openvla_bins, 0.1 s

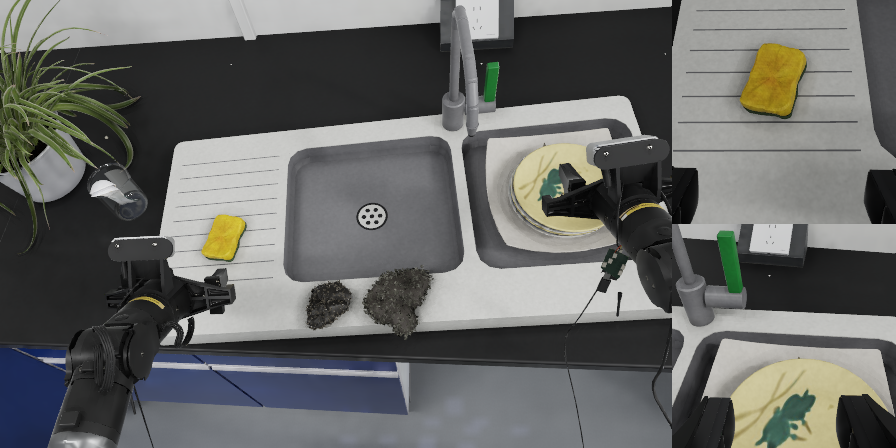R 332 -71 722, -2 -53 85, 98 -18 -10, 41. L -201 74 759, 10 -26 96, 99 -4 -12, 69. Camera 855, -16 -48 -86

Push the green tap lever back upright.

130 130 124 127 129 127 109 128 128 128 128 128 128 181
